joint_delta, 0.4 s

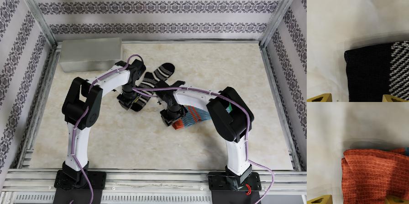R joints 43 114 75 -52 0 9, 261 -71 19, -1 -1 -100, 54 -84 0, 36. L joints -26 121 89 -60 0 -82, 341 121 33, -2 3 -100, 81 -59 -3, 36. Camera -176 -5 966, 49 2 -87, 1 -100 -2

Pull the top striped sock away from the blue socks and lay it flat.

R500500499502500500501 L500499479528500500501
